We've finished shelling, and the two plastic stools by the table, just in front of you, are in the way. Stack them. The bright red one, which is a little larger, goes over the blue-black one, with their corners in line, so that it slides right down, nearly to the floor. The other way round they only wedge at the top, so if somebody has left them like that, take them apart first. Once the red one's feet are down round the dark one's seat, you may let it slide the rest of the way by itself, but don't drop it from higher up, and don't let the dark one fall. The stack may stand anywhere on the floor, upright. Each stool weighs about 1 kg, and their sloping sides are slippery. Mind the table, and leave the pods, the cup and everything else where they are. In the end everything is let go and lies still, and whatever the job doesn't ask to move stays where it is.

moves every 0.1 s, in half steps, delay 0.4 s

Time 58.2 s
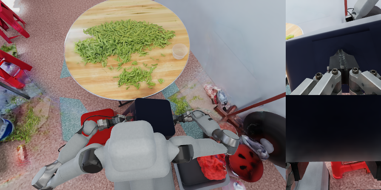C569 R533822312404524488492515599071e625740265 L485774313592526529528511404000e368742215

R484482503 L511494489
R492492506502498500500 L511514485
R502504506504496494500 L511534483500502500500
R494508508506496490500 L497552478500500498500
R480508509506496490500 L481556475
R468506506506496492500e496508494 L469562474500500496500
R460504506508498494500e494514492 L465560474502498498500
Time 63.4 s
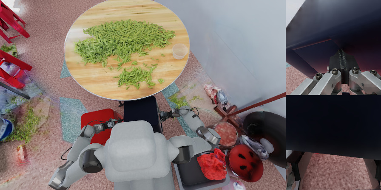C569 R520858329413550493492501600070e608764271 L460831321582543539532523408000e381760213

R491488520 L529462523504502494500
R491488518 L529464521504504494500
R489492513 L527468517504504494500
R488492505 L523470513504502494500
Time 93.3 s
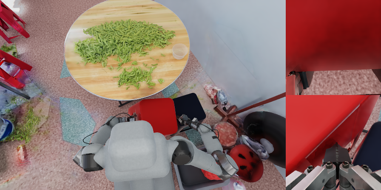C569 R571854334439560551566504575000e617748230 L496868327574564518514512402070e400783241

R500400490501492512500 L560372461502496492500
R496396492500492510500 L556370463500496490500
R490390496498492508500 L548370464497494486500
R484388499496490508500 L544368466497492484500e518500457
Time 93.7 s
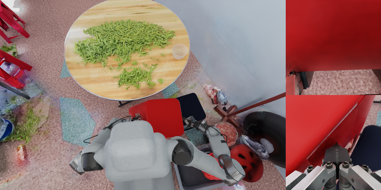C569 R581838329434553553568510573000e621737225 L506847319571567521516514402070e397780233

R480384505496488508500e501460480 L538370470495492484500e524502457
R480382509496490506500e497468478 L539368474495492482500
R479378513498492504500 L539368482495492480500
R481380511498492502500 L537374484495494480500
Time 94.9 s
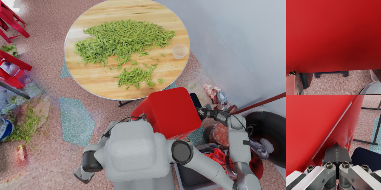C569 R590777333436560548568513572000e620716212 L521789310582551527532499405070e408782219

R465466486504490498500 L514476499505500488500
R467472486504490496500 L518484499504500490500e527502481
R469474486504490494500 L522486501505500488500e529502481
R467474486504490496500 L522488501505500488500
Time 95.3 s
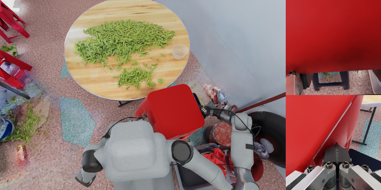C569 R591765333443564552569503573000e617715207 L524785310587541529531500405070e410781215

R465478486502490498500 L518488501505500488500
R465480484502490496500e496482494 L520484499505500488500
R465482486502490496500e496480492 L520484499504500490500
R467482486502490498500 L520482499504500490500
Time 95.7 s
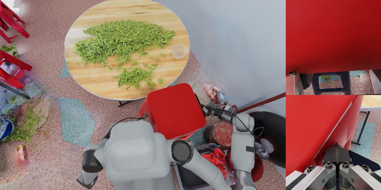C569 R592761333447565554568496573000e615714205 L526786311588537529531501405070e413781213

R465484488502490500500 L518480499504500490500
R463490488502490502500 L516478499502500490500
R463496488500490502500 L512478497502500492500
R463498488500490504500 L512474497502500492500
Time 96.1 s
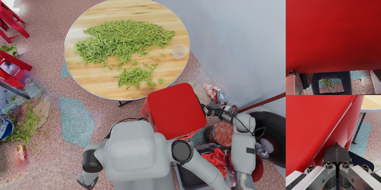C569 R593758332450567555568491573000e614712203 L527787311589534530531502405070e414781212

R463498488498490504500 L510474498502500494500
R463498488498490504500 L510474498502500494500
R462498490498490504500 L510474498502500494500
R462498490498490506500 L510472498502500494500
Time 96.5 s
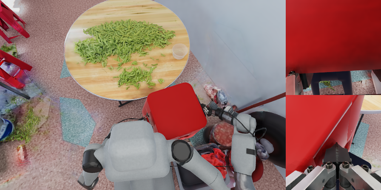C569 R593757332451567556568489573000e614712202 L528787311590532530531502405070e414781211

R462498490498490506500 L512472499502500494500
R465498488498490504500 L512470499502502492500
R465498488500490504500 L512470499504502492500
R465498488500490506500 L510470500504500492500
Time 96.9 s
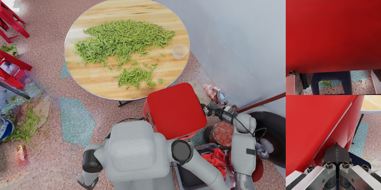C569 R592757332451567555567489573000e614712202 L528788311589533530531502405070e414781211

R462498490498492506500 L510470500504500494500
R462498490498492506500 L510472500504500494500
R462498490498490506500 L510472500504500494500
R462498490500490504500 L510470500504500494500
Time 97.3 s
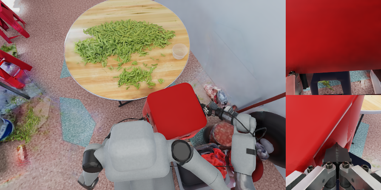C569 R593757332451567555567489573000e614712202 L528788311590533530531501405070e415781211

R462498490500490504500 L510470500504500494500
R462498490498490506500 L510470500502500492500
R464498490498490506500 L510470500502500492500
R474494491506488496500 L534486510509500488500
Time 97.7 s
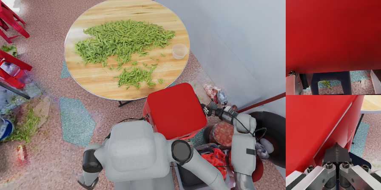C569 R593757332451567555567489573000e614712202 L528788311590533530531502405070e415781211

R486492493513486485500 L555504519513500485500
R484490493511488487500 L557508517511500485500
R468492492504488496500e496498496 L534490510506500490500e495508524
R462498490502490502500e500496498 L518472505504500492500e471504529
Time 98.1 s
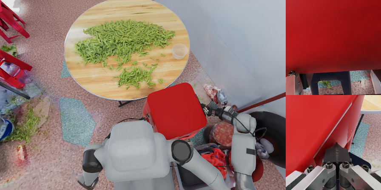C569 R593757332452567556567487573000e614712202 L529788311590532530531502405070e415781211

R461502488500490504500e500498500 L512464503506502492500e469502528
R478508495502488500500 L535476514508500490500
R478508497502488500500e506500508 L535478514508500492500e503512530
R472508495498490504500e506500506 L528470507506500492500e488508531
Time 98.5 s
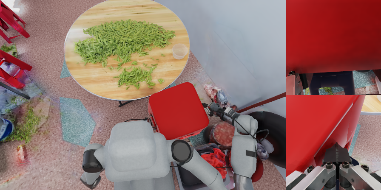C569 R597755333457568559564477573000e613713201 L535794313591527532532504405070e417783214

R462506492498490506500e504500504 L514458503506502492500e476502531
R480510497502488500500 L537472514508500490500
R480510497502488500500e506500506 L537472514508500490500e509512530
R472508495498490502500e506500506 L528466507504500490500e492506532
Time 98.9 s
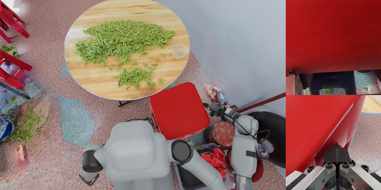C569 R599756334458567561563473573000e612713201 L538796315591527533532506406070e413784219

R478510499502488500500 L535468514509502488500
R476510497502488500500e506500508 L533468514508500490500e509510530
R494518506502488502500 L549472520508500490500
R509526514502486500500 L565474529508500490500
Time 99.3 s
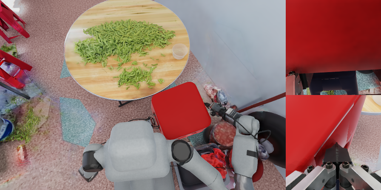C569 R601756334459567562562470573000e613713201 L541798316591526533533506406070e412785224

R519530519502486498500 L574478534508500490500
R519530521502486500500 L574476536508500490500
R521534525500488502500 L574474540508500490500e547520560
R521536525498488504500 L572472538508502490500e541516566
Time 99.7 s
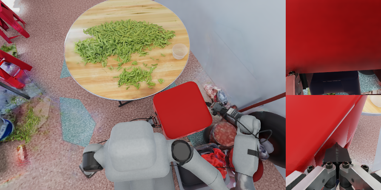C569 R605758337459566563559466574000e614713203 L546801319591525534533508406070e412786229

R521540525498488504500 L570470537506502492500
R521544529496490504500 L570470537504502492500
R517546527496490504500 L566470535504502492500e539508566
R513550527496490504500 L560474537502502492500e529502571
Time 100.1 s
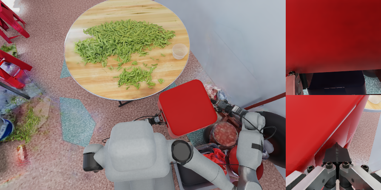C569 R617763344459565564555462574000e620713212 L558808327590525535534510406070e422790239

R513556527494492506500 L560476537502504492500
R511556527492492506500 L558474535502504492500
R507560524492492506500 L554476533500502492500
R505564524490492506500 L553478531500504494500e525494565
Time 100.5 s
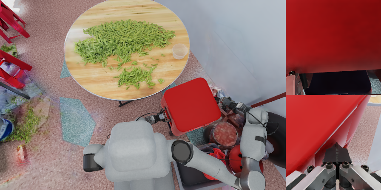C569 R627770350457565563554462575000e625713222 L567813333590527534533509406070e429792249

R503566520490492506500 L551478529500504494500e516490573
R501568518490492506500 L549480530502504494500
R499572516490494506500 L549482526500504492500
R497570512490494506500 L547480522498504492500
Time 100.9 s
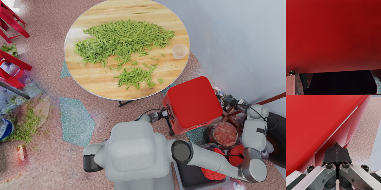C569 R634780357456566561555466576000e629712234 L573820338590531532532505405070e433792258

R488548503492492506500 L541464516502502492500e514488547
R484542501492492504500 L539458514502502490500e506486548
R482542499492490504500 L535458514504504490500
R478544497492490504500 L533464514504504492500
